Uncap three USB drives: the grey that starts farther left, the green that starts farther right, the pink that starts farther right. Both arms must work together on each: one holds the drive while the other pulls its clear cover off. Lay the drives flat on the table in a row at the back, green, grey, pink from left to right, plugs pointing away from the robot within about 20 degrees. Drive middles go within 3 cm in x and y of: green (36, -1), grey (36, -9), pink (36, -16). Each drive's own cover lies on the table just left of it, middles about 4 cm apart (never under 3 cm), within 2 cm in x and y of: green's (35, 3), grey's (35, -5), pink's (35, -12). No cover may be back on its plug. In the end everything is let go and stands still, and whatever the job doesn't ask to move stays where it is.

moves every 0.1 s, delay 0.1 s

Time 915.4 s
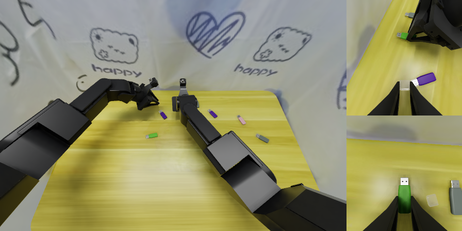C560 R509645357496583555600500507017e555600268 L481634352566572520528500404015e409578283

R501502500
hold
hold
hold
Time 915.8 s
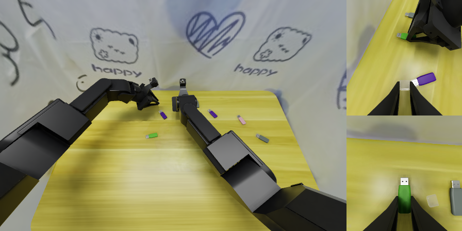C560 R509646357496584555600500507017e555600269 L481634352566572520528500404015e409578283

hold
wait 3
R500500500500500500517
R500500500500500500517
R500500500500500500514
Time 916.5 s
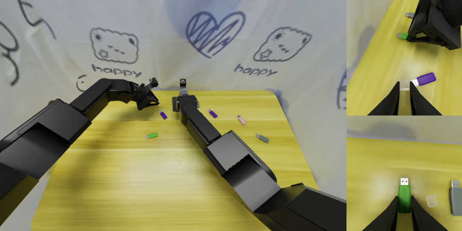C560 R510646357496584555600500507031e555600269 L481634352566572520528500404015e409578283

hold
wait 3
R500498500
R500496500
R501487501 L506501502
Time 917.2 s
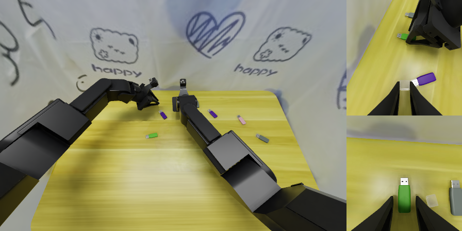C560 R510646357497584554600500506032e555600269 L481634352566572520528500404015e409578283

R501478501 L512501504
R511470500503497501500 L525502506
R520468497503495502500e535499497 L536503508
R529471495503496501500e540498494 L542502508
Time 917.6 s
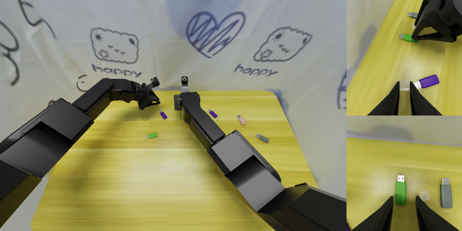C560 R514639356494585552600501509032e561600268 L485635354566572521530501405015e412579285

R532478493504495499500 L537508507
R527483490503493502500 L532515506
R530489485501494502500 L531519505
R526491491 L524514502
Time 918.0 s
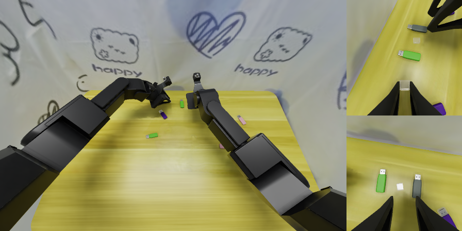C560 R527634352491584553598499518032e576599265 L496639357566572521530501404015e421580290

R525491493502497501500 L515511500
R524492490501494502500 L507511500
R538493487501495500500 L505513499
R530494492 L508509498
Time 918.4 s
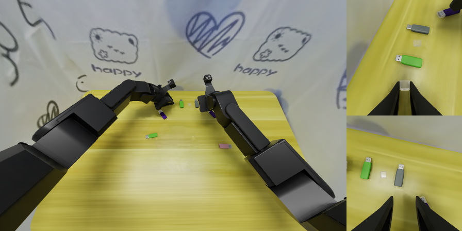C560 R539633348488585552597500524032e587597260 L498644358566572521530500405015e425580291

R524493492502497501500 L510504498
R522494489502494503500 L510501499
R536496487502495500500 L509501499
R532497491 L509501499
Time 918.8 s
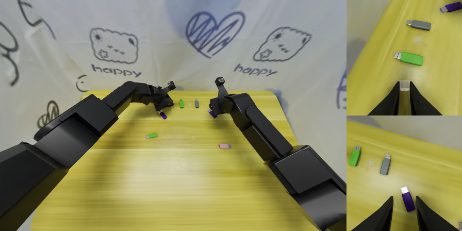C560 R550633345484584552595500530032e597594254 L498645357566572521530500405015e425581292

R525495491501497500500 L509501499
R522495489501493502500 L509500499
R536497487501494500500 L510499499
R532498492e519490484 L509499499
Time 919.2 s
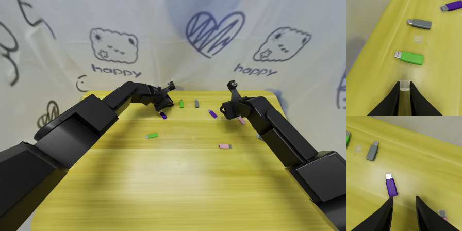C560 R561633341479584550593501537032e607589249 L498645357566572521530500405015e426580292

R527500492501498499500e515492485 L508499500
R523502489500495501500 L504500500
R531506487499496500500
R534505492500499498500
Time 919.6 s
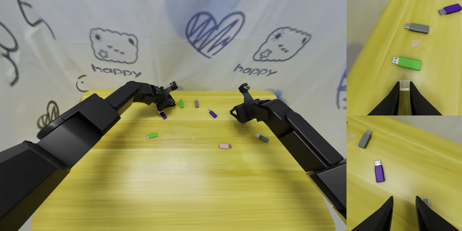C560 R570632337476583550590500543032e614584244 L500645357567572520529500404015e427580292

R523508493
R513509492499499500500
R513510492
R514508494499500500500
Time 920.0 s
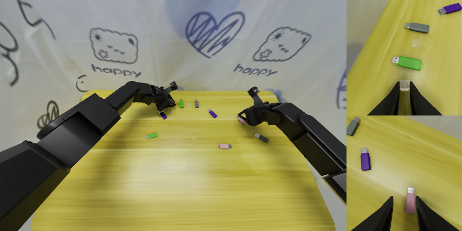C560 R577635336476583550590499544032e619580241 L500645357566572520529500404015e427580292

R512507495
R510506496499500500500
R506507496
R504509497
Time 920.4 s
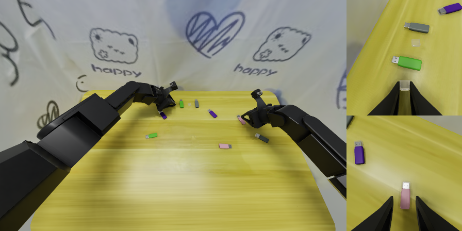C560 R580636335475583550589500545032e620579241 L500645357566572520529500404015e427580292

R502510497
R501509496
R499506497
R497504497
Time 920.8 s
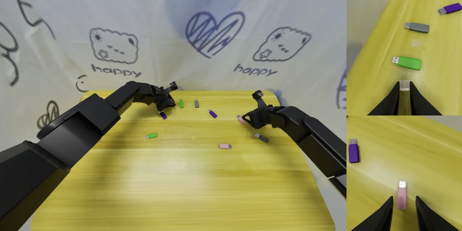C560 R581638335475583550590500544032e620579241 L500645357566572520529500404015e427580292

R497504497
R496503497
R496503497
R497503497
R498501498
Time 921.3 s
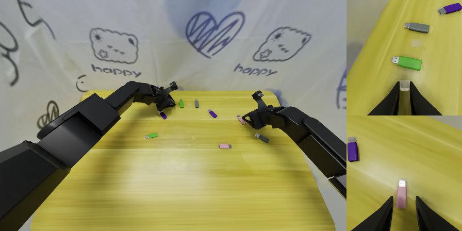C560 R581639334476583549590500545032e620579240 L500645357566572520529500404015e427580292

R498501499
R498500500
R497500500
R498500500
R498500500
R498500500
R498500500
hold
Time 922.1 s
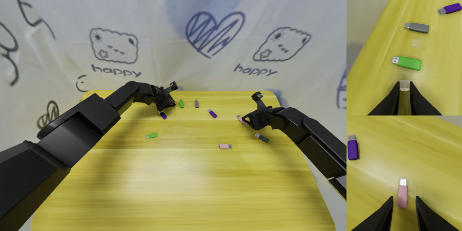C560 R581639334475584549589500545032e620579240 L500645357566572520529500404015e427580292

hold
hold
R499502500500501500516 L500500500500500500514
R498505499500502500516 L500500500500500500514
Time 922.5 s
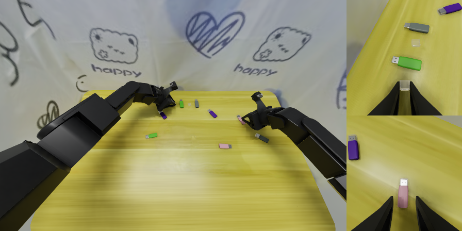C560 R581639334475584549589500545040e620580240 L500645357566572520529500404015e427580292

R498509499500503500508 L500500500500499500512
R499511499
R501511499499503500500
R503510499499503499500
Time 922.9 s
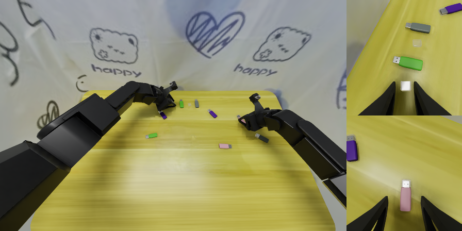C560 R580642334477583551591500541048e618582240 L500645358566572521529501404027e427580292

R501509499
R501509499
R502510499
R501509498
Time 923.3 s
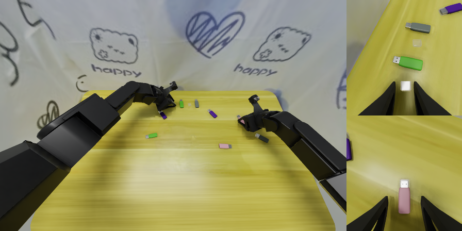C560 R580645334478583551592500540048e617583240 L500645358566572521529501404027e427580292

R500507498
R500504499
R500503499
R500503499
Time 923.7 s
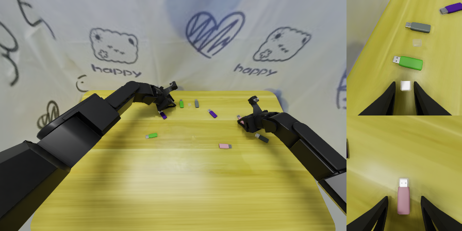C560 R580646334478583551592500540048e617583240 L500645358566572521529501404027e427580292

R500502499
hold
hold
hold
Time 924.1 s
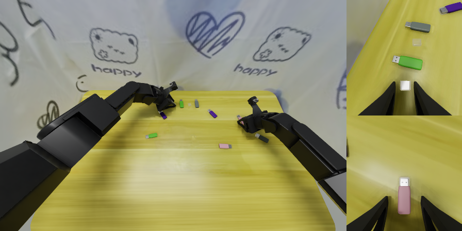C560 R580646334478584550592500540048e617583240 L500645357566572520529500404027e427580292

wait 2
R500500500500500500460
R500500500500500500460
R500500500500500500468
R500500500500500500484
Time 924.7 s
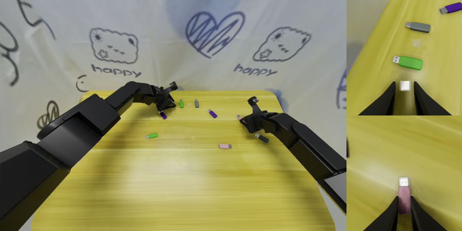C560 R580646334478583551592500540017e617583240 L500645357566572520529500404027e427581292

R500500500500500500484
R500500500500500500484
R500499500 L499493500
R500497500 L499486500
R500489500 L507476497500507497500
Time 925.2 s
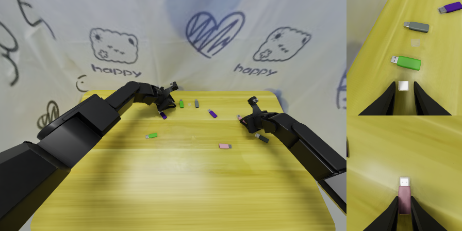C560 R580646334478583551592500540017e617583240 L502644356566573519528500404027e427580293

R499481501 L508472494501513496500
R488472500503492502490 L512475494502515497500
R477466499506485504490 L519476493502517497500
R489473500506490502490 L513488495501512499500
